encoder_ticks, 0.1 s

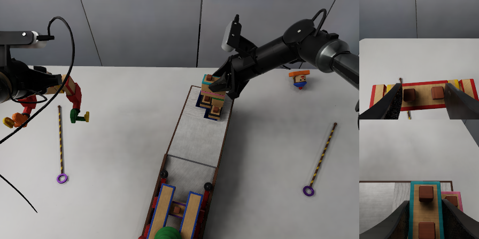R joints 11 116 -91 48 58 -85, 436 -82 177, 18 68 -71, 96 -28 -2, 31. L joints 5 72 -50 -8 22 6, 370 325 255, 78 4 -63, 7 -100 3, 44. Camera -35 5 665, 58 1 -81, 1 -100 0
2169,3369,1008,2597,2711,1081,31,2101,2871,1477,1958,2304,2115,44

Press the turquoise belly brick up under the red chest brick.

2175,3363,1004,2608,2704,1078,17,2101,2871,1477,1958,2304,2115,30
